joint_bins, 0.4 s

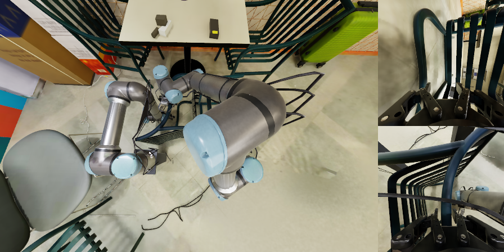R joints 123 -59 99 -125 -86 39, 417 148 499, -11 0 -99, 10 99 -1, 44. L joints 88 0 96 -163 -153 -159, 428 184 122, -20 -89 -42, -3 -42 91, 75. Camera 76 -3 1250, 23 1 -97, 2 -100 -1

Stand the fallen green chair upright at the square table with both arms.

128 128 128 128 128 129 100 128 128 128 128 128 128 217
